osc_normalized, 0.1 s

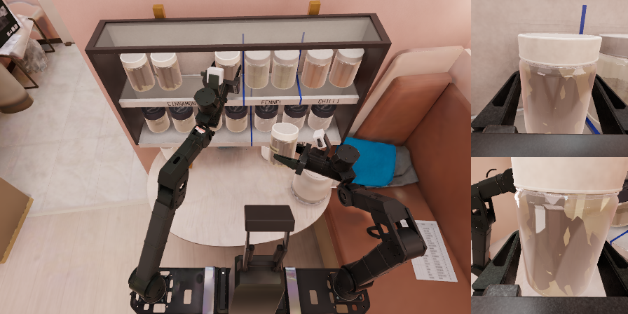R 320 -104 628, 43 90 5, 85 -38 -36, 79. L 569 53 752, 93 -27 26, -28 -96 0, 79. Camera -173 23 1320, 57 1 -82, -1 -100 -3

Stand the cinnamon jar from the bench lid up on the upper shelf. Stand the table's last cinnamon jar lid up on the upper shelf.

[-0.006, 0.020, 0.008, 0.017, 0.000, 0.012, 0.25, 0.000, 0.000, 0.000, 0.000, 0.000, 0.000, 0.23]
